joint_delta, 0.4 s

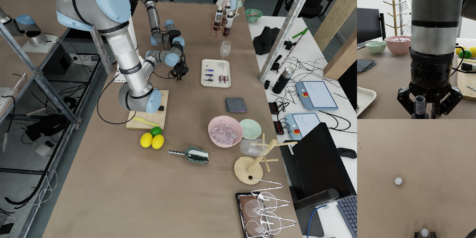R joints 22 -53 93 -87 103 -215, 357 -78 18, 0 0 -100, -94 -33 0, 18. L joints -17 -115 -80 -187 -86 -12, 349 22 125, 30 -89 -35, -95 -32 0, 12. Camera 417 -1132 1011, -3 57 -82, 100 6 0

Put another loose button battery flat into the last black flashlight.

R499500495504500501498 L500500500500500500488
